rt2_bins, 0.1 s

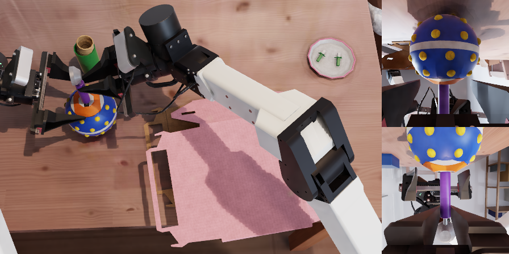R 393 204 158, -15 95 -27, -99 -15 0, 16. L 394 222 103, -5 -94 -35, 100 -4 -1, 79. Camera -2 29 885, 39 -2 -92, -4 -100 0

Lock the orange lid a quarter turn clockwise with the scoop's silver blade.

0 128 128 128 128 128 129 255 128 128 124 126 128 128 27
